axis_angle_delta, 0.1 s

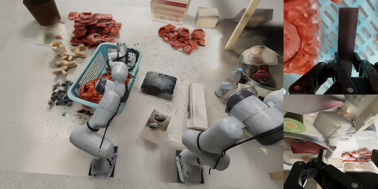R 381 -797 284, 71 2 -70, -5 100 -2, 88. L 791 246 25, 1 0 -100, 84 54 1, 31. Camera -199 13 1167, 53 4 -85, 6 -100 -1

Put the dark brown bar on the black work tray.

right position: -0.6 1.0 -0.4; rotation: 0.28 0.93 0.26 2.1
left position: -1.6 0.0 7.0; rotation: -0.53 0.66 0.53 0.4; gripper: 0.0
